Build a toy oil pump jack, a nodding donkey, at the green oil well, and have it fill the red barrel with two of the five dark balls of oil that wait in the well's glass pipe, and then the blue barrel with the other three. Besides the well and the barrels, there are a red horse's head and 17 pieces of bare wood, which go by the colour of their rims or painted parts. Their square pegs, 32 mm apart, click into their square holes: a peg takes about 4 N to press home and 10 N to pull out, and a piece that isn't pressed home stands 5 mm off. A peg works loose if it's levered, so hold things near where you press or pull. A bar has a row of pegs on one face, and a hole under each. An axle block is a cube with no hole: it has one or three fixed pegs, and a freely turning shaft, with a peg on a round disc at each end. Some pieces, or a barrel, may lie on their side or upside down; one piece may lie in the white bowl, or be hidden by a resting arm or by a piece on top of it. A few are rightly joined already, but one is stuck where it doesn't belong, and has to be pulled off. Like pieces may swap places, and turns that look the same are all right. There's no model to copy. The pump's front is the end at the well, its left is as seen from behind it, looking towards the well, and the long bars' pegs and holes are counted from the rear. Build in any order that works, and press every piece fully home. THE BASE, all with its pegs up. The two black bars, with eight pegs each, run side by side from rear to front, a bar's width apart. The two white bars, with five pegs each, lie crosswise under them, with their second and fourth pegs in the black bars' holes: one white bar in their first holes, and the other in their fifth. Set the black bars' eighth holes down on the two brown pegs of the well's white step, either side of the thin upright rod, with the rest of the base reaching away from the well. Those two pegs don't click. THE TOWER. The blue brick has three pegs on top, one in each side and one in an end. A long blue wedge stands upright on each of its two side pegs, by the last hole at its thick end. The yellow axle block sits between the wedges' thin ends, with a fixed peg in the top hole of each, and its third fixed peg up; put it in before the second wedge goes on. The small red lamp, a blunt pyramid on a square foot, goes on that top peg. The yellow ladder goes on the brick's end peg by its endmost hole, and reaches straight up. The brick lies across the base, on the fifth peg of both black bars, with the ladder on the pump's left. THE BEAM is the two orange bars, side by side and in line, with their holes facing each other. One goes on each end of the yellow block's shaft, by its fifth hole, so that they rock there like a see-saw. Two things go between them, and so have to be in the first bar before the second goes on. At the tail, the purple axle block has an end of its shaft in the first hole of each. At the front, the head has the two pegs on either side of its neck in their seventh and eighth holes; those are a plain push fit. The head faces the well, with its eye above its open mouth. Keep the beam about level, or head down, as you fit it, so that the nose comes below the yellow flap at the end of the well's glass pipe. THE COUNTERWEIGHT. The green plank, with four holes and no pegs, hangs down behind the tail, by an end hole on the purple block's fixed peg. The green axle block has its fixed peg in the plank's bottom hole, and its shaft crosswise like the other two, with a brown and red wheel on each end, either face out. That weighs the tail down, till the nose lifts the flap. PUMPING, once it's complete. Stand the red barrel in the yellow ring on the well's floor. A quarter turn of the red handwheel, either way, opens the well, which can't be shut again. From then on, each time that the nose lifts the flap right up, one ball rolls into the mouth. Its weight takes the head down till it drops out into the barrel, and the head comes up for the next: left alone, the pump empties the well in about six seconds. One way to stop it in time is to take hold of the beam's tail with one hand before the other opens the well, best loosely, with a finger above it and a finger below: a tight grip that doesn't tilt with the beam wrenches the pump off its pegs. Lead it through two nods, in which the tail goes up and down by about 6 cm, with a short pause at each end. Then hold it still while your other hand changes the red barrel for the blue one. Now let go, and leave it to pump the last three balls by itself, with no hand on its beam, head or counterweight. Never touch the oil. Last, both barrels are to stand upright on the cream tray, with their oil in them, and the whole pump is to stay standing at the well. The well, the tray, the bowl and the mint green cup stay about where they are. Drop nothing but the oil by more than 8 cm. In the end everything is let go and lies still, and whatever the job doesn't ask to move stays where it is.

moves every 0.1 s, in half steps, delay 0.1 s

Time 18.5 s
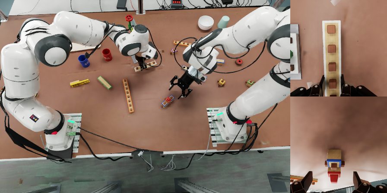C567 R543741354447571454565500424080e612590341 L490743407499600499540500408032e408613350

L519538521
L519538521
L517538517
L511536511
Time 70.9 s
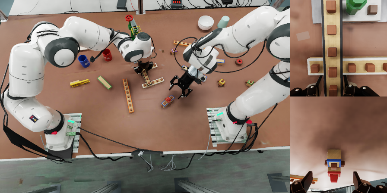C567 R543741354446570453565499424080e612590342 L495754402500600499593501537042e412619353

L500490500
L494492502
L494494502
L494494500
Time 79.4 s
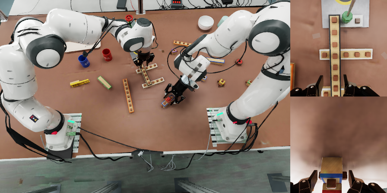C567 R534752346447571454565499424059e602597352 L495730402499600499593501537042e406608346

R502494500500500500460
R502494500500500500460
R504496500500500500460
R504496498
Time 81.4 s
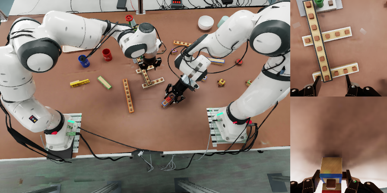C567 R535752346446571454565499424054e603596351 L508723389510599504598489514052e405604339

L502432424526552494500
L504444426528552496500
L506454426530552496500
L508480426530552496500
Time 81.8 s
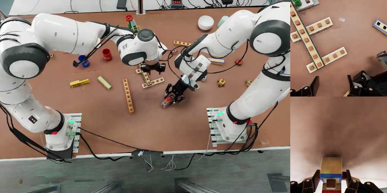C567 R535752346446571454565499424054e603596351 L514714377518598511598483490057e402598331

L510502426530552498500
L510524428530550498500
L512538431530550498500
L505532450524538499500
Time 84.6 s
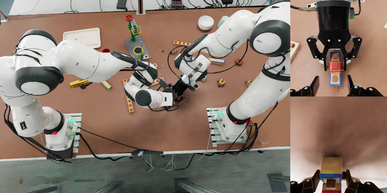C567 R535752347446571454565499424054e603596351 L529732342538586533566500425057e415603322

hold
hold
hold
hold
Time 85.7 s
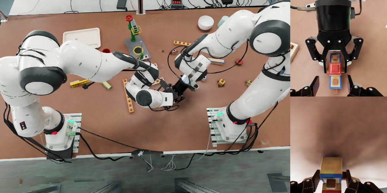C567 R535752347446571454565499424054e603596351 L530734343538586533565500424057e417605323

L521540513
L519532509
L518522507
L516516507
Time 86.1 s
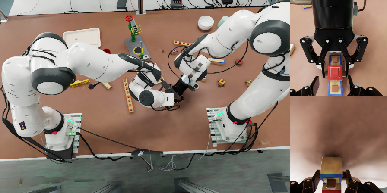C567 R535752347446571454565499424054e603596351 L533740346538586533565500424057e422609325

L512512505
L510512505
L510512505
L508510504
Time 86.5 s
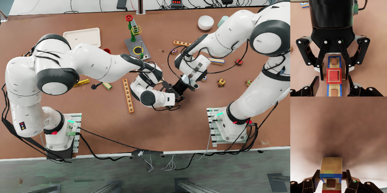C567 R535752347446571454565499424054e603596351 L534742346538586533565500424057e423611325

L508508502
L506504502
L504502500
hold
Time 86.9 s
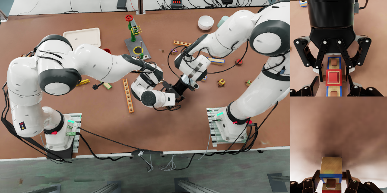C567 R535752347446571454565499424054e603596351 L535744347538586533565500424057e424612326

hold
L502498500500500498460
L502498500500500500460
L500500500500500500460
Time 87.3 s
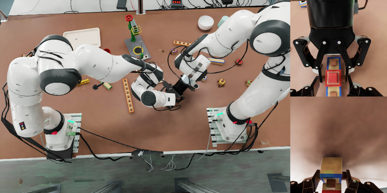C567 R535752347446571454565499424054e603596351 L535744347538586533565500424049e424613326

L500500500500500500460
L500500500500500500470
L500500500500500500470
L500500500500500500470
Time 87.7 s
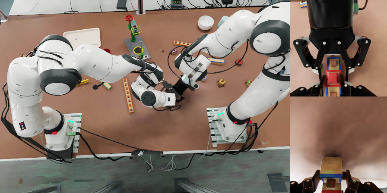C567 R535752346446571454565499424054e603596351 L535744347539586533565500424031e424613326

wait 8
R500504500 L500486500
R500508500 L500472500
R500512500 L500458500
R500514500 L500448500
R500514500 L500444500
R500516500 L500436500
R500518500 L500430502
R500520502 L500424502
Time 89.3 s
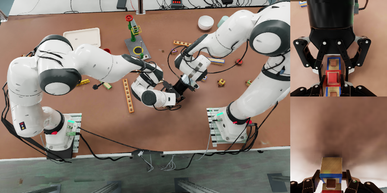C567 R535752346446570453565499424054e603596351 L535744347538587532566500424031e424613326

R500522502 L500418502
R500522502 L500418502
R502524502 L500416502
R502526504 L500414504
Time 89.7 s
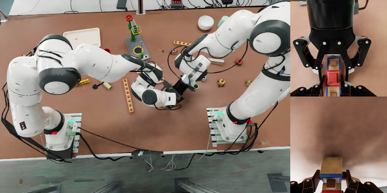C567 R534751346446570453565499424054e603596351 L535743346537587532566500425031e424612326

R504526504 L502412504
R504528504 L502408504504502496490
R506528504 L504410504504502496490
R506530504 L504410504504502496490
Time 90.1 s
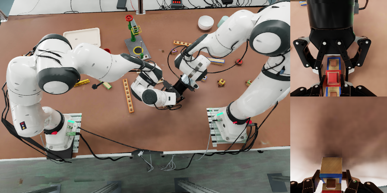C567 R534751346446570453565499424054e603596351 L535743346537588532566500425031e423612326

R504528504 L504414502504502496490
R498518504 L492440502
R498518504 L480470501
R498518504 L472488498500498506490
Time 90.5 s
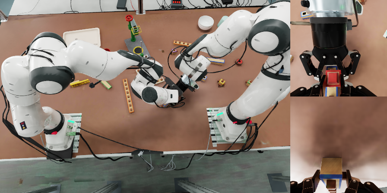C567 R535753346446570453565499424054e603597352 L539733347541585533565498424030e421609325

R498518504 L472494498500498506490
R498518504 L478492499
R498518504 L486490499
R498518504 L494490500
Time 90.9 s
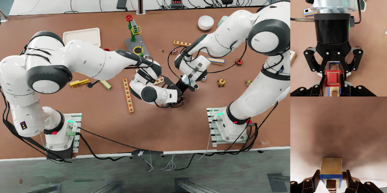C567 R535753346446570453565499424054e603597352 L536733347539586533565500424030e419607325

R498518504 L500494500
R498518504
R498518504 L504502500
R498518504 L504504500
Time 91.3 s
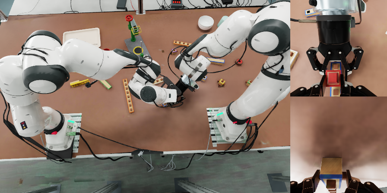C567 R535753346446570453565499424054e602597353 L535731347538586533565500424030e418606324

R498518504 L504504500
R498518504 L504504500
R498518504 L504504500
R498518504 L504504500
R498518504 L504504500
R498518504 L504504500
R498518504504500498527 L504504500
R498518504504500498527 L504504500
R498518504504500498527 L504504500
R498516502502500500521 L504504500
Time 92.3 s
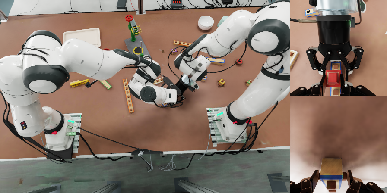C567 R535753346447570453565499424066e602597353 L535731347538586533565500424030e418606324

R496506500502502500508 L504504500
R498496502 L504504500
R500500500500500500500 L500500500
R500500500
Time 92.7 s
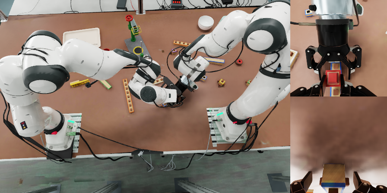C567 R534755347446570453565499424081e601599355 L535731347538586533565500424030e418606324

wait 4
R506494502 L494502498500496500490
R510488505 L486504497498490500490
R519472513 L468508492496480502490
R531456524 L451514489496468504490
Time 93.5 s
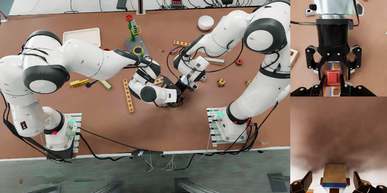C567 R534755347446570453565500424081e601599355 L534732347538586533567500426030e418606324

R542436533 L431518482496460504490
R550414539 L419516479496454504490
R546392531 L411512479496450502490
R545378517 L405504482498450502490
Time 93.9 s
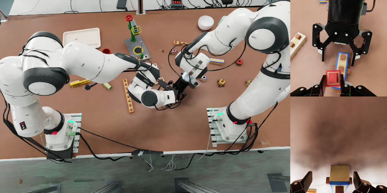C567 R537753352446570453565499424081e604597354 L527737344529589536580499440030e418606322

R540382502 L403498486500448502490
R537394490 L403496486502448500490
R533420484 L403496486504448500490
R533444482 L403496486504448498490
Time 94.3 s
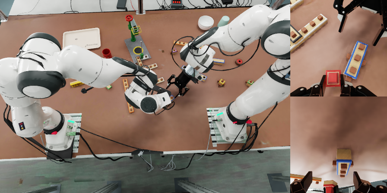C567 R538741356445570454565500424081e611591345 L516741342517590540592499462030e417604319

R531460480 L403498486506448498490
R527470480 L405498486508450498490
R525470481 L426492492506464498490
R523470483 L434494492506468498490
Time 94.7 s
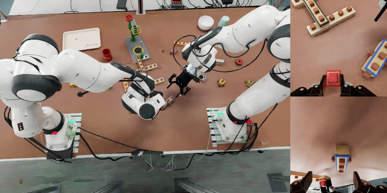C567 R539739355446570454565500424081e613590341 L505744339506589544599500486030e416603316

R519470491 L440494496506470496490
R512470503 L450492499506476498490
R503472510506502502500 L458498500506482498490
R497476514506500502500 L466502500506486498490
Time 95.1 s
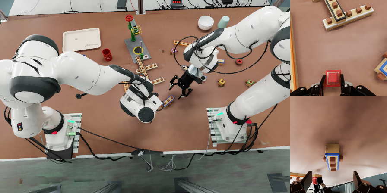C567 R543738352447570451566497425081e614589338 L498747338500589546600500499030e416603315

R495484512 L472504500506488498490
R496492508 L478506501506492498490
R496502504 L484510501504494498490
R498506502 L488514503504496498490
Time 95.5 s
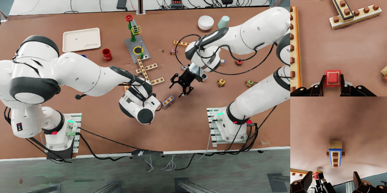C567 R542734354447570453566499425081e616587334 L496748337498589546600500503030e417603315

R498508500 L490516503
R498508500 L492518504
R498508500 L496518504
R498508500 L498512504
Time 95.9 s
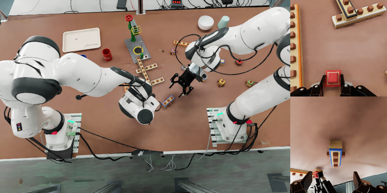C567 R542734354447570453566500425081e616587334 L494750337497589546600501505030e417603315

R498508500 L502508504504502496490
R498508500 L504504504504502494490
R498506500 L506502504504502494490
R496506502 L506502504504502494490
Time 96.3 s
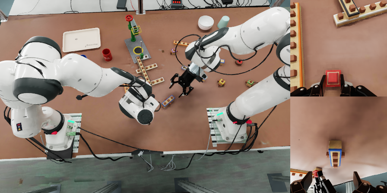C567 R543735353447570453566499425081e616587334 L494751337496589546600502505030e418604315

R496504504 L506502504504502494490
R496502506 L504502502
R496500506
R496500506
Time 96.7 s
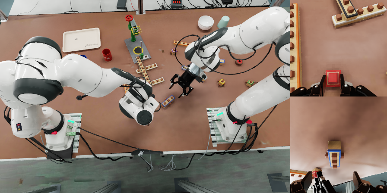C567 R542735353447570452566498425081e616588335 L495751338498588548600499505030e418604315

R498500504
hold
hold
hold
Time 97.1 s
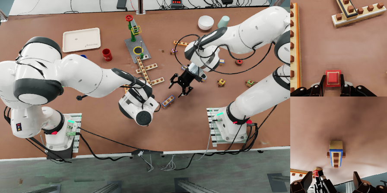C567 R542735354447570452566499425081e615588336 L495751338499588548600499505030e418604315

L498498500500500500514
L498498500500500500514
L498498500500500500514
L500498500500500500509
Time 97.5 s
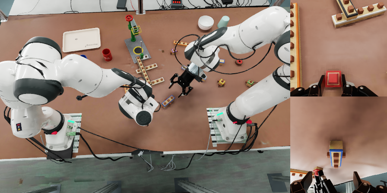C567 R542735354447570452566499425081e615588336 L495751338499588548600499505040e418604315

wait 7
L500490496
L500484492
R492498496502496500500 L501466482
R484494495504492498500 L502446474
R462488492510482497491 L494426470
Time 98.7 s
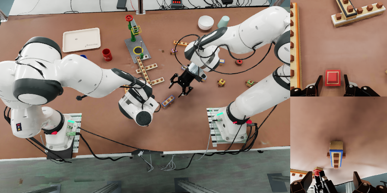C567 R542735354447570452566499425081e615588336 L495750337500588548600498504044e417603314

R441480489514474495491 L482412471
R419474483516468493483 L458408492498498504500
R407470481517464491491 L437408512496498506500
R423478483512474493492 L437428520496498508500
